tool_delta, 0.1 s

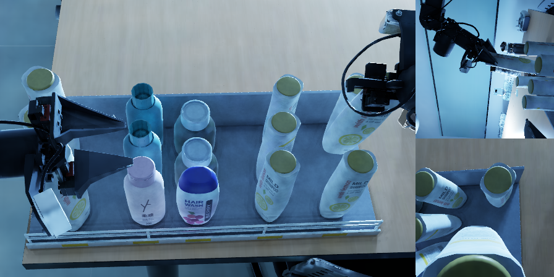R 268 588 433, -15 87 47, 99 16 3, 43. L -87 546 323, 100 -2 9, 2 100 0, 84. Camera 872, 3 85 52, 100 -4 0

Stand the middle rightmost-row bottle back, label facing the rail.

R500500533492500494457 L500500500500500500501
